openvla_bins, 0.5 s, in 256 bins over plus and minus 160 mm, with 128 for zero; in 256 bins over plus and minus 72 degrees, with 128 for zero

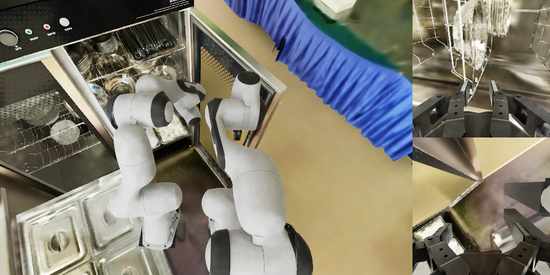R 129 -35 945, 0 45 89, -6 89 -45, 85. L -159 -317 1294, -31 -73 61, -9 -62 -78, 30. Camera 1259, 2 -48 -88

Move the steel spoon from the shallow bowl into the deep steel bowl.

128 128 128 128 128 128 255 123 117 138 132 127 128 0
